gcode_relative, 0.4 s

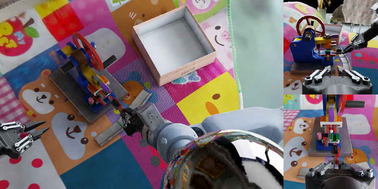R 411 -12 63, 67 21 -71, 31 -95 1, 10. L 415 197 170, 24 -82 -53, -96 -28 0, 19. Camera 33 93 1113, 35 -15 -92, -40 -92 0

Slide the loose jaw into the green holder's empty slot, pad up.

T1 G91 G1 X0.2 Y0.3 Z1.8 A0.0 B0.0 C0.0 S0.0
T2 G91 G1 X0.0 Y0.0 Z0.0 A0.0 B0.0 C0.0 S19.1
